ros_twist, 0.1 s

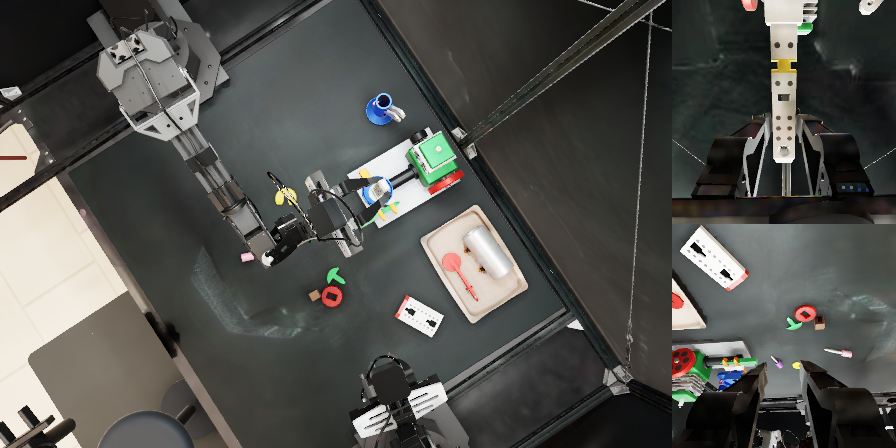R 43 -246 195, 10 56 -82, -99 16 -1, 26. L 203 6 207, 99 -6 -10, 6 100 1, 20. Camera 92 -31 1059, 2 3 -100, 84 -55 0

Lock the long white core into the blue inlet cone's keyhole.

right_twist: {linear: {x: 0.000, y: 0.000, z: 0.000}, angular: {x: 0.00, y: 0.00, z: 0.00}}
right_gripper: {position: 0.026}
left_twist: {linear: {x: 0.002, y: 0.002, z: -0.007}, angular: {x: 0.00, y: 0.00, z: 0.00}}
left_gripper: {position: 0.000}
